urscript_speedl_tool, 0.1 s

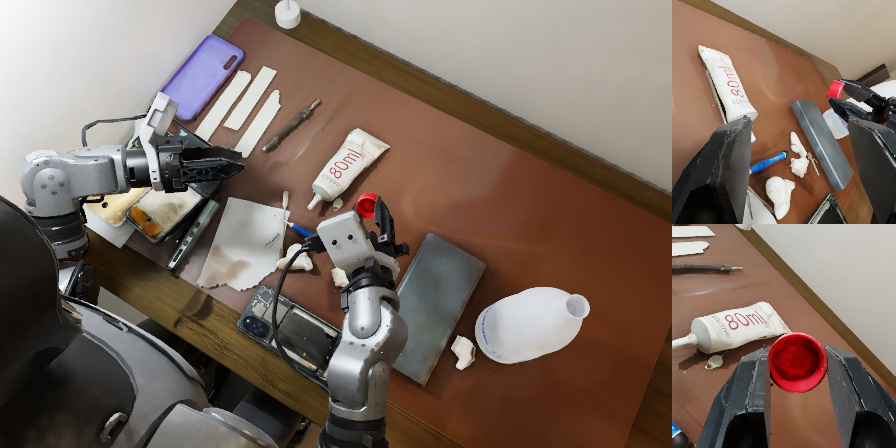R 46 627 232, 0 33 94, 86 -48 17, 29. L -128 616 292, 97 17 17, 23 -73 -64, 53. Camera 755, 1 95 32, 100 -1 0

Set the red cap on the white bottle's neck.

speedl(in_tool([0.075, -0.004, -0.015, -0.23, 0.67, -0.04]), a=5) # right
rq_move(255) # right
speedl(in_tool([0.000, 0.062, 0.055, -0.51, -0.12, -0.35]), a=5) # left
rq_move(90) # left
